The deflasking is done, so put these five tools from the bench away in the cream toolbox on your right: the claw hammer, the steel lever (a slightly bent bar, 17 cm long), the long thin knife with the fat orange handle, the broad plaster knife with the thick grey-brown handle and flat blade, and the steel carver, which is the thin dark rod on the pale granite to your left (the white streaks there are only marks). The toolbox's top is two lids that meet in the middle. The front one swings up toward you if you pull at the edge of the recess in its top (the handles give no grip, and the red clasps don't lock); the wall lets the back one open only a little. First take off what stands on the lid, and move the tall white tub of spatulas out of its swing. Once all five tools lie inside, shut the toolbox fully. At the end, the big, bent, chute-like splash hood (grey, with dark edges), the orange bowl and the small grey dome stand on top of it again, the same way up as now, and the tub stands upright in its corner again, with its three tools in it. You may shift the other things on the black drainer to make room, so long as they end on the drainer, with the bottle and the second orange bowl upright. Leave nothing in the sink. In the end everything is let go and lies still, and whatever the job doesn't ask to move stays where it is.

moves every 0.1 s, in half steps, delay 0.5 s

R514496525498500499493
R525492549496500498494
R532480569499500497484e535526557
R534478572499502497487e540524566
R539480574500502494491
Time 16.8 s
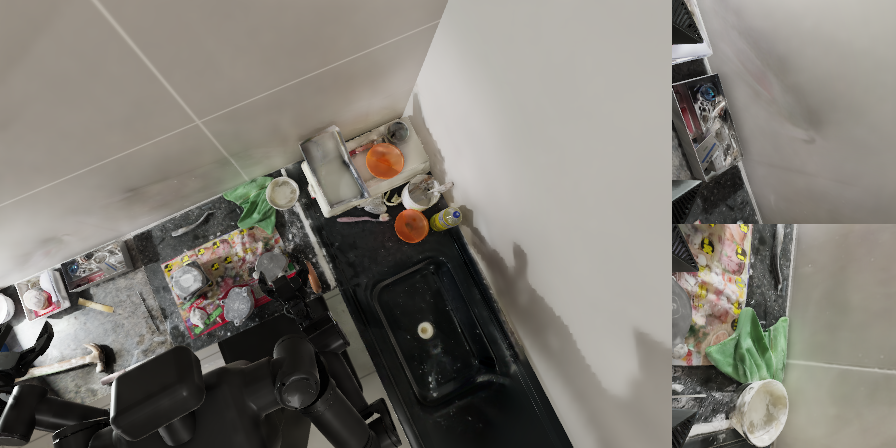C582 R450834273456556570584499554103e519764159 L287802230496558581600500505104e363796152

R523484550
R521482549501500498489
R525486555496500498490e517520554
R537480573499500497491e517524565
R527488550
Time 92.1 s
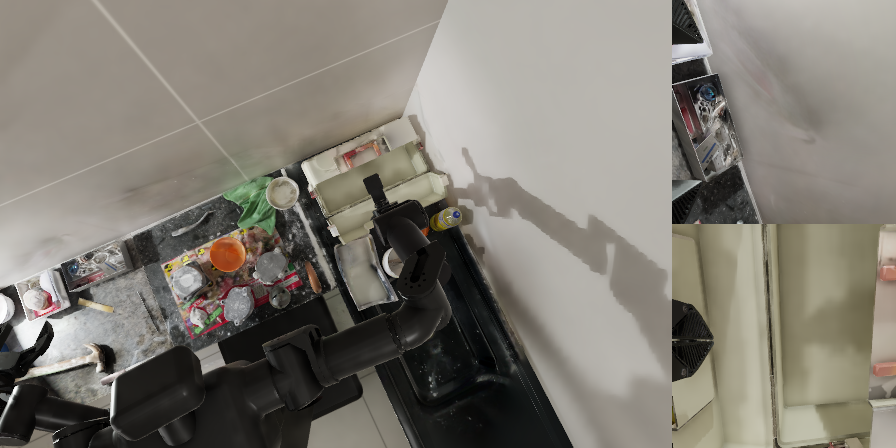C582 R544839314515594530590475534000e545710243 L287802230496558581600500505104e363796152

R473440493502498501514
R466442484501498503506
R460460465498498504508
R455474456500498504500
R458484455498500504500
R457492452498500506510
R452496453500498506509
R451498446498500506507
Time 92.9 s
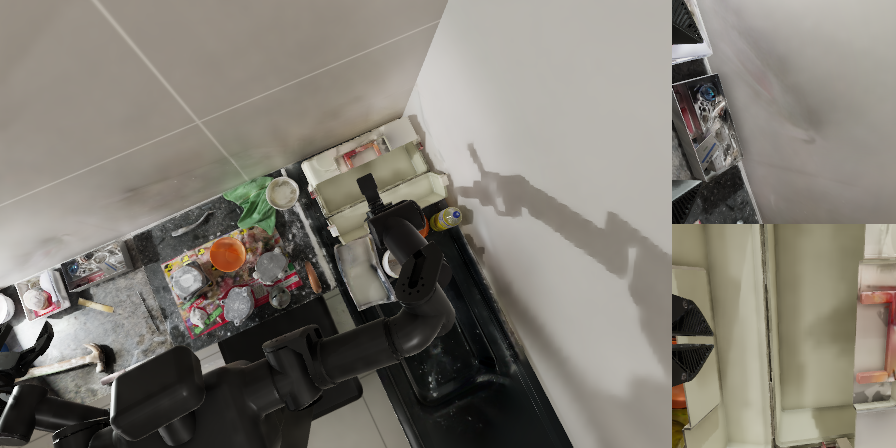C582 R537828311513595530591477535006e544701241 L287802230496558581600500505104e363796152

R470498466e494484498
R470500468498498504509e494486498
R462504455498498504509
R450506441498500506507
R469502466
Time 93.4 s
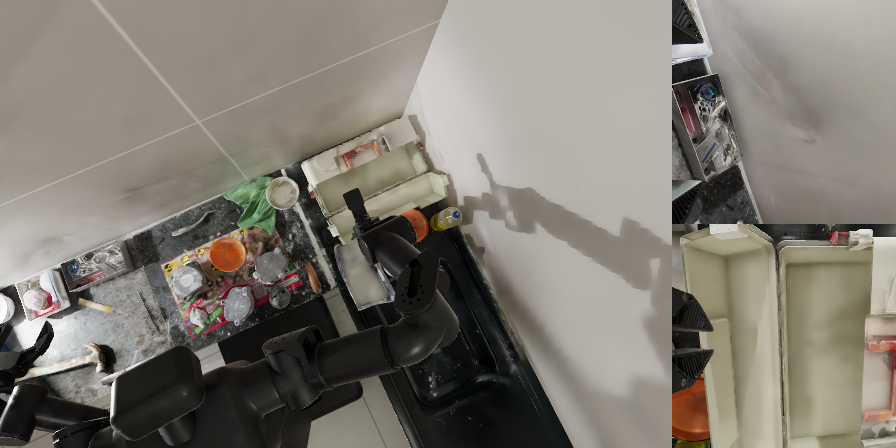C582 R525825298508595529592481536016e543694237 L287802230496558581600500505104e363796152

R470506468498500504508
R462510461500500504508
R449514445497498507506
R469508466
R470514468498498504506
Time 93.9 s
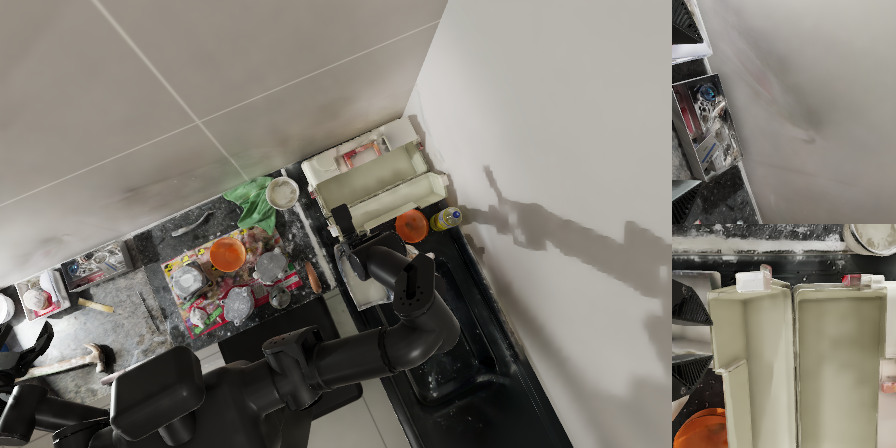C582 R515826288504596527592485536025e542691236 L287802230496558581600500505104e363796152

R461524463500500504505
R451532446498500506500
R471520465
R471522465497498503505
R465530460498498504505
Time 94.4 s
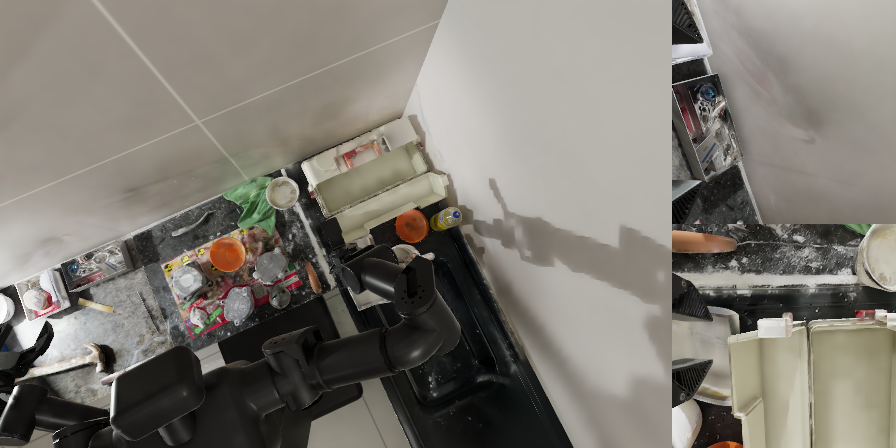C582 R506828279500596526592489537033e543693236 L287802230496558581600500505104e363796152

R453538444497500507500
R472526463
R474524463497500503505
R469526466498498504505
R465528458
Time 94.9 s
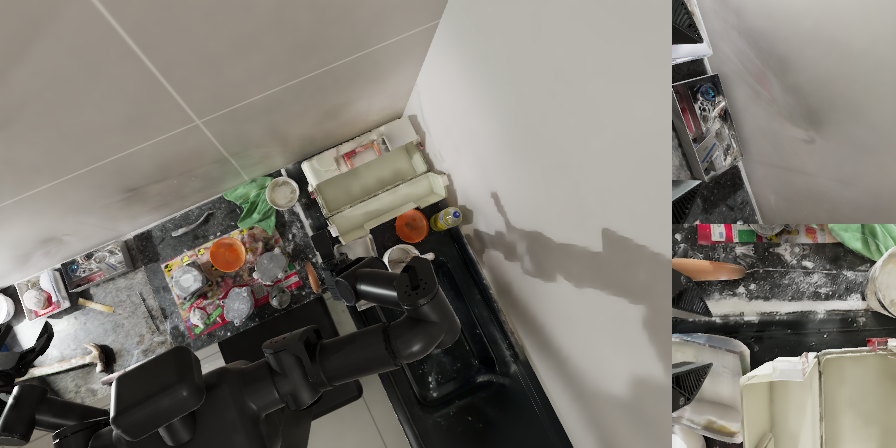C582 R497834270497596526592492538039e545700238 L287802230496558581600500505104e363796152

R475524466
R481516477498500504500
R483512482
R485512483
R489512485
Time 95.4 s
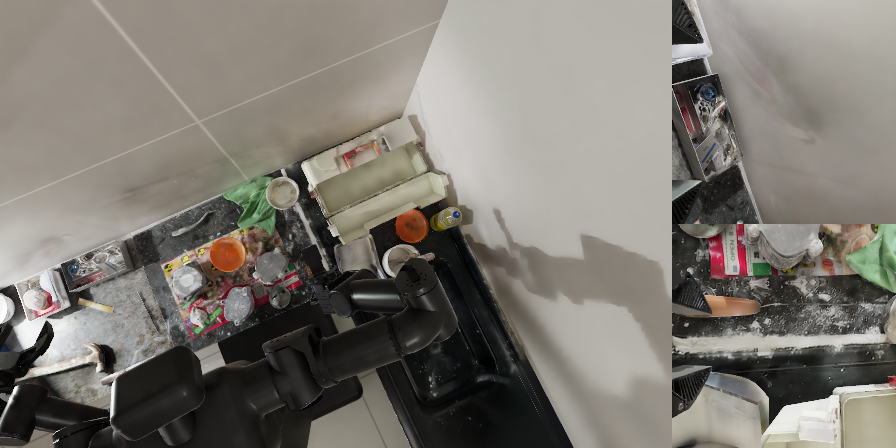C582 R489841261493597525592497538045e547710240 L287802230496558581600500505104e363796152

R493510486
R494510489499500502500
R492510488
R493510491
R495508491
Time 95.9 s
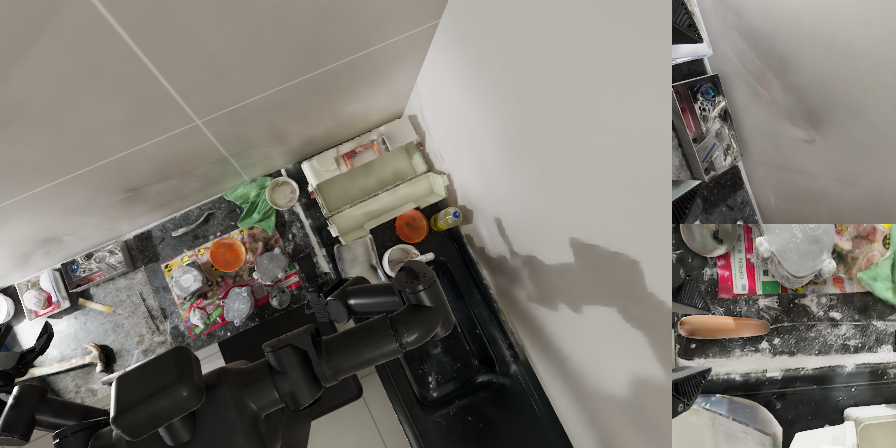C582 R484844256491597524592499538045e548717240 L287802230496558581600500505104e363796152

R500506496
R503504499
R504502502
R504502502
R504502502
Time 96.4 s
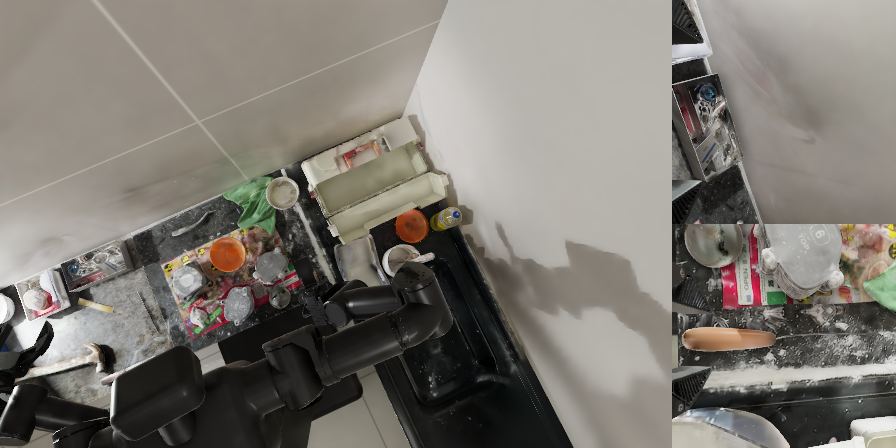C582 R481846253490597524592500538045e548721240 L287802230496558581600500505104e363796152

R504502502
hold
hold
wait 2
R498528506
R495554511
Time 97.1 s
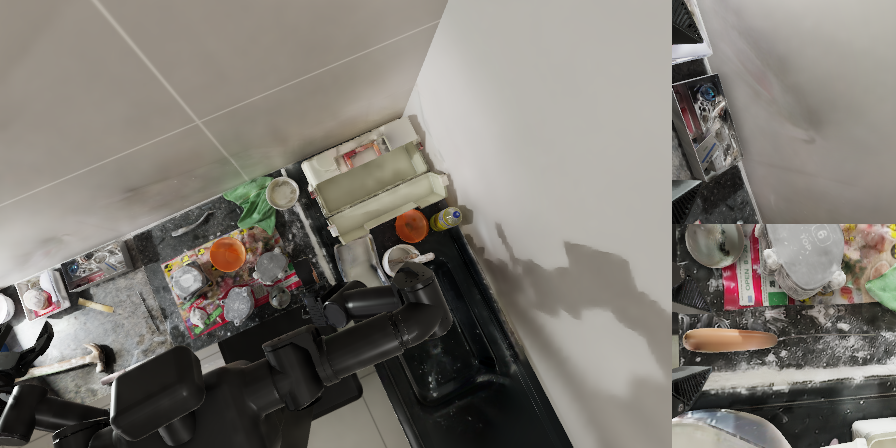C582 R481846253490597524592500538045e548723240 L287802230496558581600500505104e363796152

R492568514
R491562516
R490552513
R491542511
R492526510
R492520510
R492520510
R492518510
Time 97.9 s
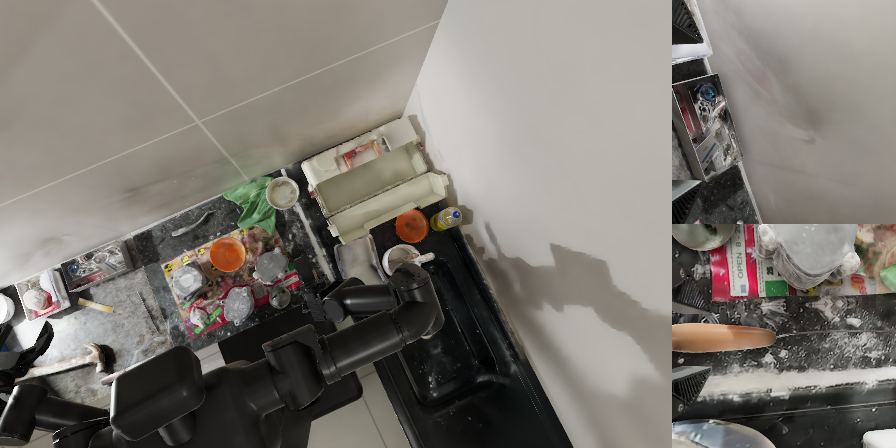C582 R481860255491597524592499538045e547734240 L287802230496558581600500505104e363796152

R492514510
R492512510
R493512508
R493512508
R493512508
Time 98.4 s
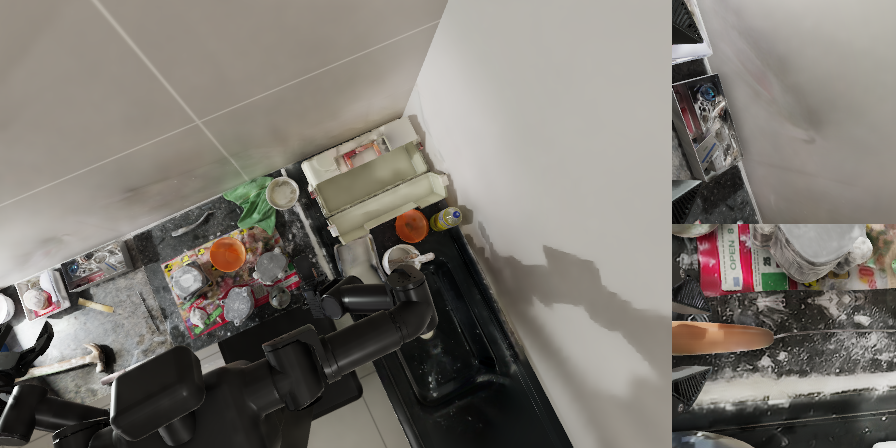C582 R480867257491597524593499538045e545741239 L287802230496558581600500505104e363796152

R493506506499500502460
R494500504499500502460
R494498504501500503464
R494498504501500503474
R495498502499500502474
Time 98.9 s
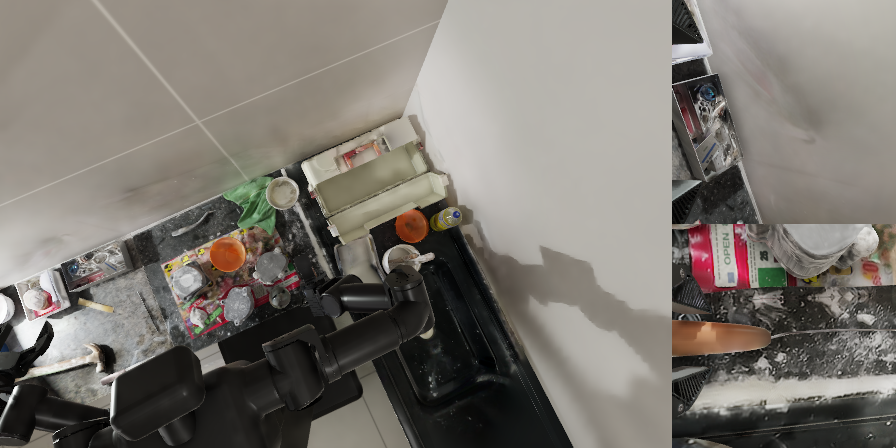C582 R480870258491597524593499538045e544744239 L287802230496558581600500505104e363796152

R497500501499500502474
R498498504
R500498504
hold
hold
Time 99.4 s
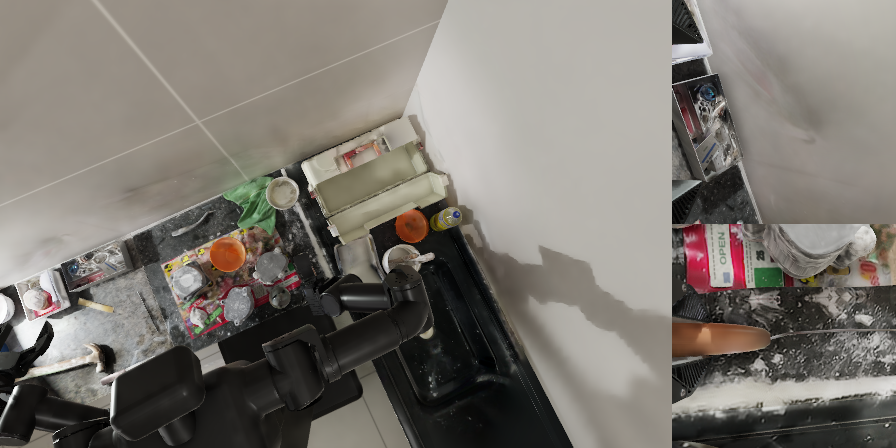C582 R479871258491597524593500538027e544745239 L287802230496558581600500505104e363796152

hold
R501472492
R505444487
R513412488500506500490
R520394493501510503490
R526390515502520505490
R531396530503526510490
